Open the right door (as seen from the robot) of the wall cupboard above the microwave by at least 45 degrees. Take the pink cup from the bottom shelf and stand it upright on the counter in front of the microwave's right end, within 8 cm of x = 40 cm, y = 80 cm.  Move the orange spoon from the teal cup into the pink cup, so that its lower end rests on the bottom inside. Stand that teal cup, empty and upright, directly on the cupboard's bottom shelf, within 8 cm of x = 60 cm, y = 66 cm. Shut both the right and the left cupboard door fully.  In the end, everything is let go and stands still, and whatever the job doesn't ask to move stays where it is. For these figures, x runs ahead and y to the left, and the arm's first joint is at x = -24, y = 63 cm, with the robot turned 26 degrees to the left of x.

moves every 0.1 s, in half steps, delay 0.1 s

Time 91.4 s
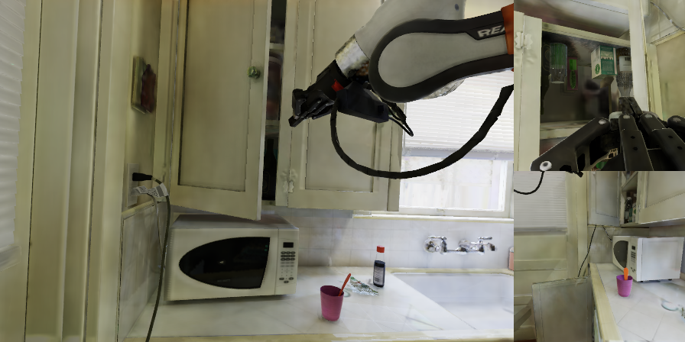C500 R519470401448546572418499442000e632479279

R354502490
R381500535
R402500566
R429498567
R448494556
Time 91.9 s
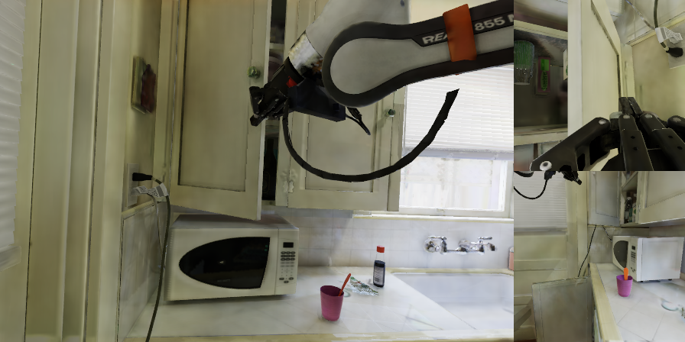C500 R496472401447547570420499440000e621476287

R463492532
R476490512
R484492501
R489494494
R492498494
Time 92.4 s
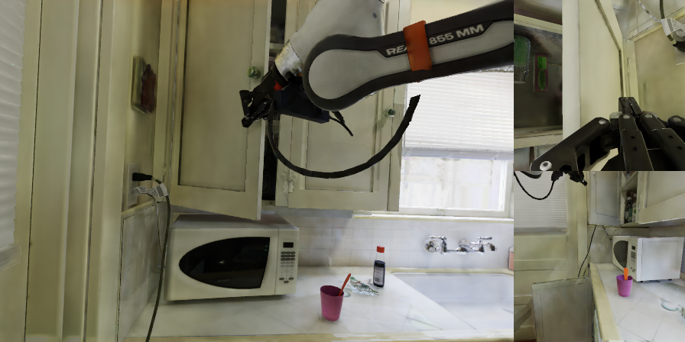C500 R492471406447547570420498440000e617475293

R492500494
R494502495
hold
hold
hold
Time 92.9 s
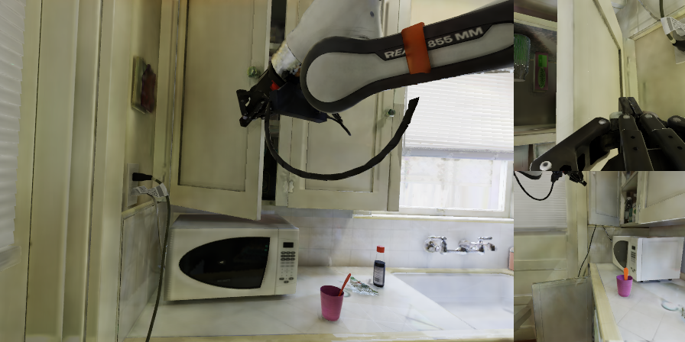C500 R491471405448546572419500441000e616475293

R510498513
R517498523
R539498557502502501500
R558498586502504501500
R567500616502504501500
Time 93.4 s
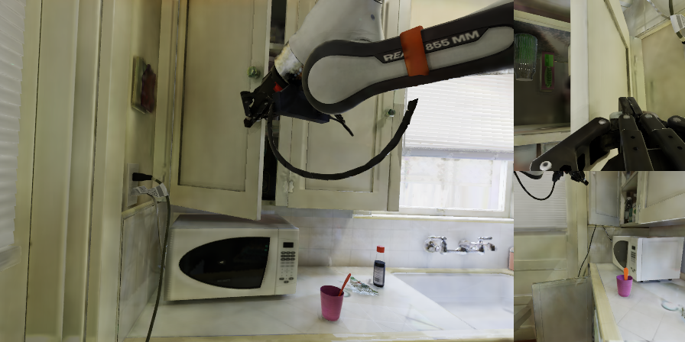C500 R496471411450546574417500444000e616475295

R570502633500504500500
R568502649500506500500
R560502656500508500500
R543500658502508501500
R532498660502508501500
